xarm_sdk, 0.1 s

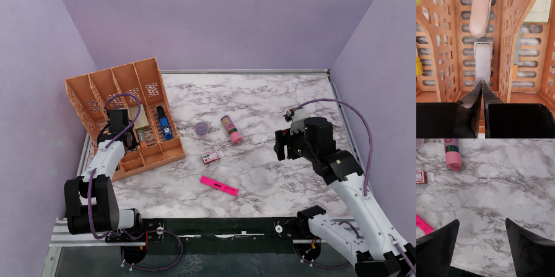R 245 -220 202, 72 24 -65, 32 -95 0, 67. L 319 351 69, 54 21 -81, 35 -94 -1, 0. Camera -146 58 961, 48 -2 -88, -2 -100 2
right.set_servo_cartesian([245.2, -220.0, 201.7, -179.9, -49.4, 18.5])
right.set_gripper_position(666)
left.set_servo_cartesian([318.9, 350.5, 69.2, -179.1, -35.8, 19.9])
left.set_gripper_position(0)

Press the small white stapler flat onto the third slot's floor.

right.set_servo_cartesian([245.1, -220.0, 201.4, -180.0, -49.4, 18.6])
right.set_gripper_position(664)
left.set_servo_cartesian([316.6, 347.8, 62.2, -179.6, -36.0, 20.0])
